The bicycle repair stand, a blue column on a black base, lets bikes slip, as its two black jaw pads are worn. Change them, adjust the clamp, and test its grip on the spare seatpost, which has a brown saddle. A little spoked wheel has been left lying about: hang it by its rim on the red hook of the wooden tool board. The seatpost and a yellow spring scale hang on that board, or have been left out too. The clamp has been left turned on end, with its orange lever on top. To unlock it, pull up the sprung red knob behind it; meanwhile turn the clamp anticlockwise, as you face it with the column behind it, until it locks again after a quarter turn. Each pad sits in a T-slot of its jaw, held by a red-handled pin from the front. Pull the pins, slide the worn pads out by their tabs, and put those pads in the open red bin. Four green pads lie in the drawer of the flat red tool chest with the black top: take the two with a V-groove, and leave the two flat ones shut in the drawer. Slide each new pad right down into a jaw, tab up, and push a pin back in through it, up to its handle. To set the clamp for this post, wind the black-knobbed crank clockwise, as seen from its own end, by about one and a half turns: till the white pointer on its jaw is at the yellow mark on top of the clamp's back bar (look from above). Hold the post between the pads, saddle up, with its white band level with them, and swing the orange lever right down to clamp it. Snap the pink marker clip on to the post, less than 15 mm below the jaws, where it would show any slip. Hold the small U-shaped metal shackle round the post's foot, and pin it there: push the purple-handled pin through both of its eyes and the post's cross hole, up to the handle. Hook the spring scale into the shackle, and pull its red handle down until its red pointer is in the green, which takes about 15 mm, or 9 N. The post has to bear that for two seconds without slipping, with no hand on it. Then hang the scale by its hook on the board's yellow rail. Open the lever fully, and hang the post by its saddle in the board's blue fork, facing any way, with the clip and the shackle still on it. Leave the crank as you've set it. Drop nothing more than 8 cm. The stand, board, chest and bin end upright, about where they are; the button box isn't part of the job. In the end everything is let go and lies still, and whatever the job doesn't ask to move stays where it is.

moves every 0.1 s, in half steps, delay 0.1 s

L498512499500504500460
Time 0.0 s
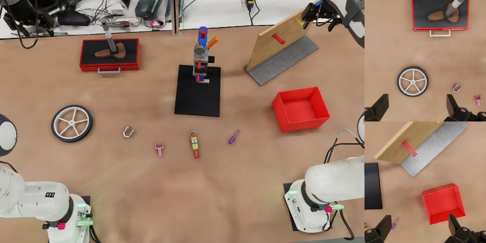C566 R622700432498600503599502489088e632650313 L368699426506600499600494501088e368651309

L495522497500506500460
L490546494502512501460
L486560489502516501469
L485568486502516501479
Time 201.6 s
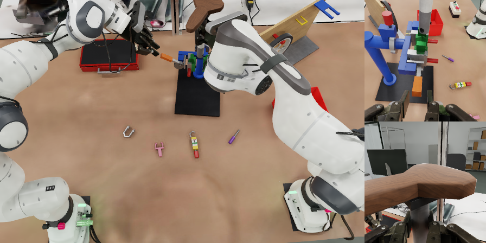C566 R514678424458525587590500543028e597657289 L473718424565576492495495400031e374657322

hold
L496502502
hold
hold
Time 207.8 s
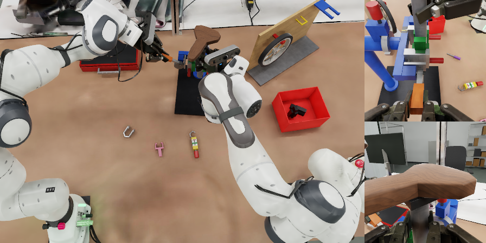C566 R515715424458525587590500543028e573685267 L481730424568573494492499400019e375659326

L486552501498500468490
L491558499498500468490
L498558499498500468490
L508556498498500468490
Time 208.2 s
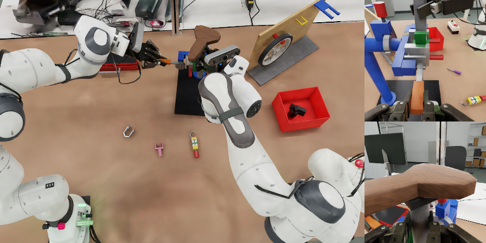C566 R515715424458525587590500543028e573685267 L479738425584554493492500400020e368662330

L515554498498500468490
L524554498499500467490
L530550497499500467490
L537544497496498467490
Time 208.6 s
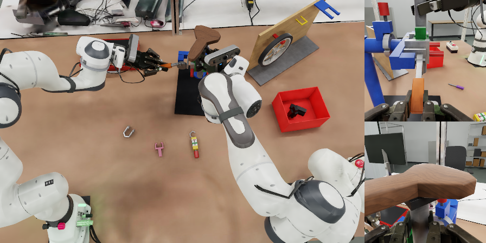C566 R515715424458525587590500543028e573685267 L482747424595531492492500400020e361671340

L543538495496498467490
L549530497498500468490
L554528495499500467490
L559520496497500470490
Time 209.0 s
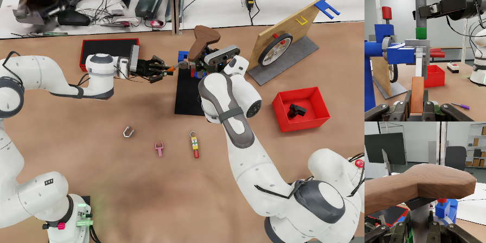C566 R515715425458525587590499543028e573685267 L488753424600506493493500400020e355685351

L554512495497500475490e517566538
L547506496499502483490
L534502497499502490490
L532498498499500490490
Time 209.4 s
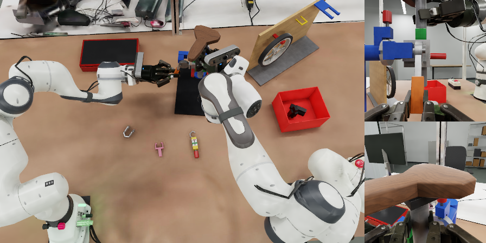C566 R515715425458525587590500543028e573685267 L494755423599489493493500400020e355698358

L530496497499500490490
L533494496498500487490
L534494497498502487490
L534494497499502490490
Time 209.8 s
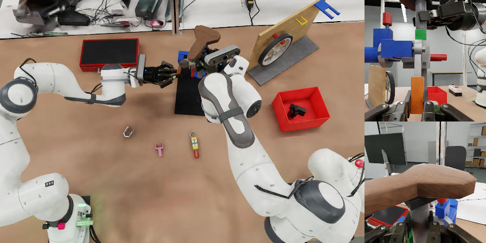C566 R515715425458525587590500543028e573685267 L497755423598482493493500400020e356703360

L534492497499500490490
L527492498500500493490
L520492498e503520507
L514494499
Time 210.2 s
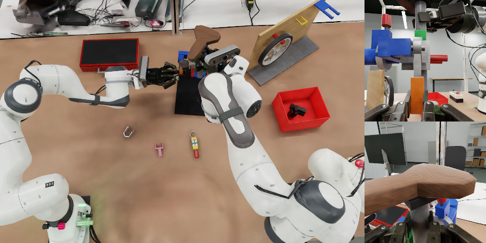C566 R515715425458525587590500543028e573685267 L500755423597476493493500400020e357707362

L513494498
L513494498
L513494498
L513494498
L513494498
L513494498
L513494498
L513494498
L513494498
L513494498
L513494498
R500500500502500501521 L510494499498502499517
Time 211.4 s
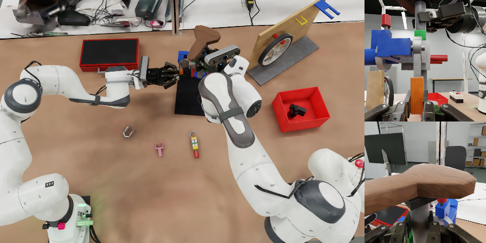C566 R515715425458525587590500543028e573685267 L500755423597476493493501400019e357708362

R500500500502500501521 L510494499498502499517
R500500500500500500521 L510494499498502499517
R504500500500502500513 L505512499498500503509
R508498491 L486514496
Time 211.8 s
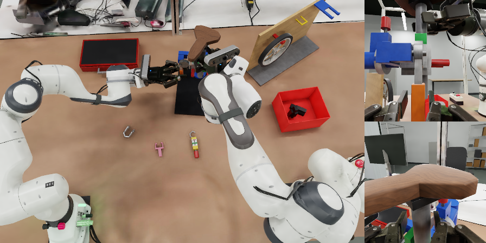C566 R515715424458525587590500544047e573685266 L502753423597476493492500400036e357708362

R509496482 L474508501
R519490460 L454512498502502501500
R527486446 L445516495502504504500
R534484439 L448518483501512510500
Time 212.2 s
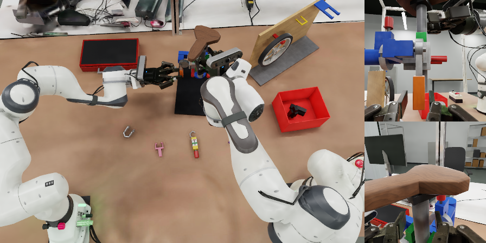C566 R518713420458524588590500543049e576684262 L495756423597476492492500400036e354708362

R535484442 L457516474502516515500
R541484455501500498500 L473514463503522523500
R545486460 L479514457502526527500
R553490474 L481516454504528528500
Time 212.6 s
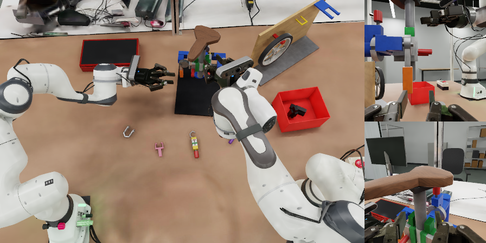C566 R525710409459524588590499543049e586681253 L487759418597488480480500402036e352701359

R558490486 L482516456504528528500
R561492504e518506478 L481518454504528528500
R562494514e508510484 L480516455503528530500
R560498520 L479516457503528530500
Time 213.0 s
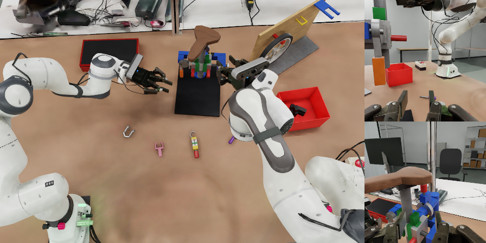C566 R537708407459524588590499543049e593680248 L483762408591509460460497408036e357692356

R559498522 L479516457504528528500
R559494526 L479516457504528528500
R559496531 L479516457504528528500
R533500520 L479516457504528528500
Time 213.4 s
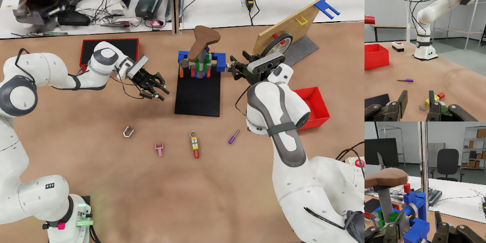C566 R550707412459524588590499543049e593680248 L479765398577528443443490418036e362686353

R509500505 L479516457503526530500
R494500494 L478516459506526529500
L480514460507526527500
L483514462508524526500
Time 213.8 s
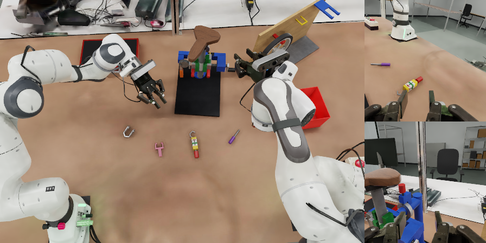C566 R552707414458524588590499543049e593680248 L474768389557544431431480431036e369682351

L486514468508518521500
L487510476509514517500
L489506487504508509500
L493508489503506507500
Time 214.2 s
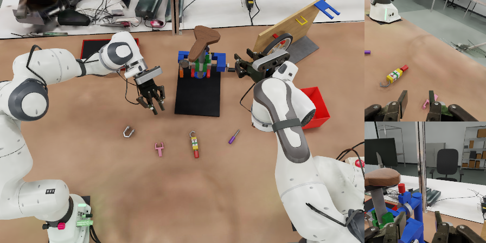C566 R552707414458524588590499543049e593680248 L472770383541555427426474439036e374680349

L493508489505506508500
L495506485505506510500
L497504486505506510500
L494506487505506508500
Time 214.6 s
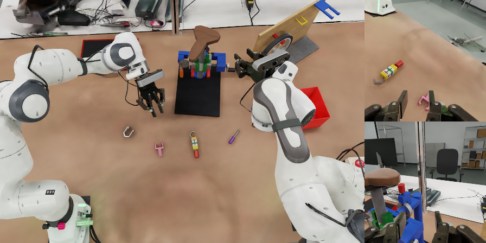C566 R552707414459524588590499543049e593680248 L471772380534559427424471441036e376678348

L493508489505506508500
L493506491506504506500
L498502496
hold
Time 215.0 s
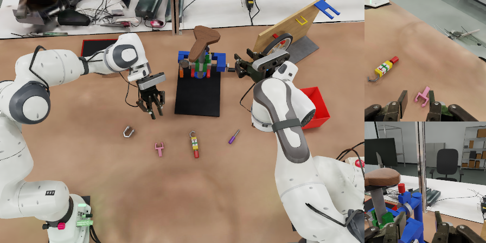C566 R552707414459524588590499543049e593680248 L470773378529563428423470443036e377677347

hold
hold
hold
L493508480508508510500
L488518462518518520500
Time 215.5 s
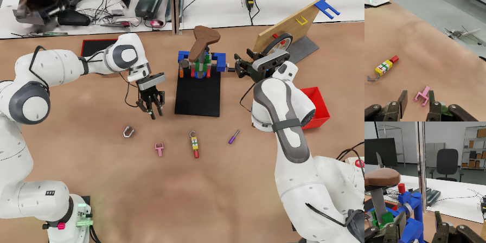C566 R552707414459524588590499543049e593680248 L469773377528564428423470443036e378675345

L487520452527520525500
L489518456528518524500
L480524460526518523500
L483526459526518523500
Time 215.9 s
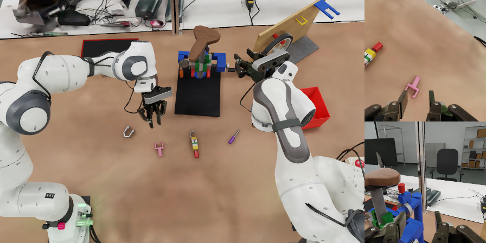C566 R552707414459524588590499543049e593680248 L466777368506578438421466449036e383668337

L485524458529518522500
L484520457529518522500
L483520459529518522500
L486522461527518521500
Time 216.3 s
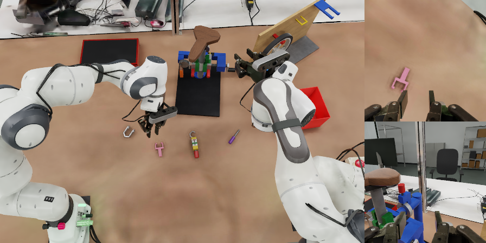C566 R552707414459524588590499543049e593680248 L463781359485588456420463453036e388662327

L489524463529518517500
L492522467528518515500
L494522471531518511500
L497522475532518510500
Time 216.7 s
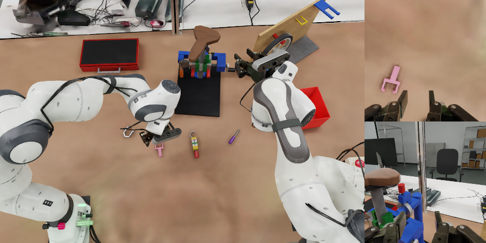C566 R552707414458524588590499543049e593680248 L461786351469592478418462457036e391658319

L501524479533518503500
L505524480532518501500
L507524485533518499500
L510524487534518497500
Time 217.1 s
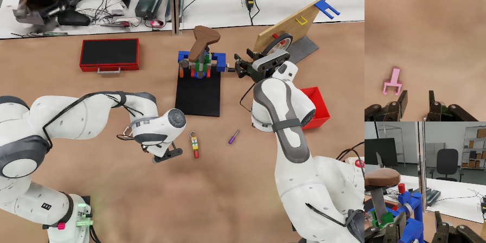C566 R552707414458524588590499543049e593680248 L462791346465594504413470460036e393656311

L515524490535520493500
L514524492533520492500
L516522493534520490500
L517524494534520490500
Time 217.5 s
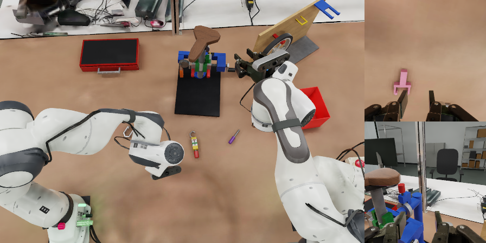C566 R552707414458524588590499543049e593680248 L465796344472591532407483468036e395655307

L509514496519512495500
L508514498516510496500
L513512505519510495500
L514518492522512495500
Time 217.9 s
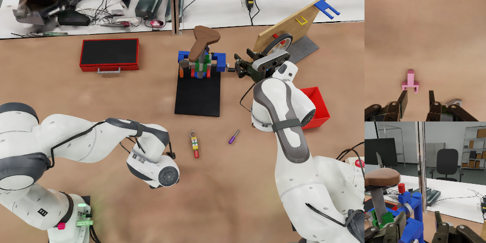C566 R552707414458524588590499543049e593680248 L468799343480585548404491475036e397655306

L505512491511506497500
L507504504509506496500
L506506506512508496500
L509512493516510496500
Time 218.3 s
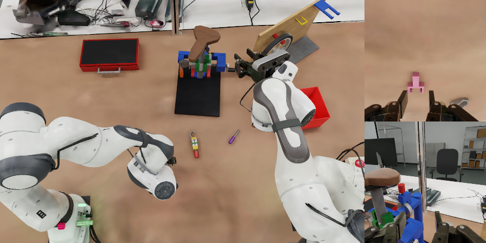C566 R552707414458524588590499543049e593680248 L469801342485580558402496480036e400657306

L509512493516510496500
L509508501514506497500
L502504504505502499500
hold
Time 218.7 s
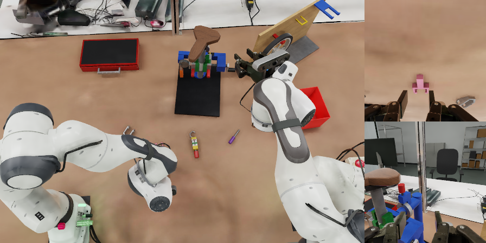C566 R552707414458524588590499543049e593680248 L471803340490575566401500486036e403658307

L503498502
hold
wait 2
L499508509
L498518515503500499500
